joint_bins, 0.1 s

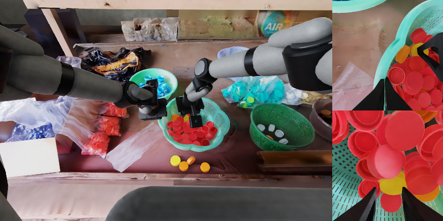R joints -76 3 -100 -49 -46 -39 -27, 541 -22 41, 17 3 -98, -18 98 0, 32. L joints -76 38 -101 -92 123 5 18, 501 87 86, 46 -31 -83, -11 -95 30, 1. Torso joints 612. Base. Camera 62 58 564, 69 1 -72, 2 -100 0

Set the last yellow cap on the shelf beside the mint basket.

128 127 128 128 128 128 128 126 128 128 128 128 128 128 128 0 128 128 128 128
